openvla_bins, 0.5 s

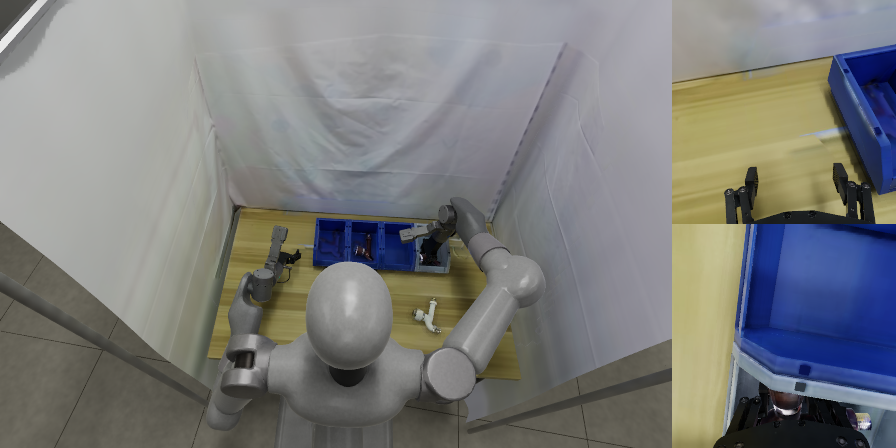R 325 122 1412, -20 60 77, -16 -80 58, 32. L -175 95 1355, 16 -34 93, 98 19 -9, 70. Camera 1282, 3 -54 -84

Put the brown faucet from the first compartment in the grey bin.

128 133 136 128 128 127 69 128 128 128 128 128 128 255
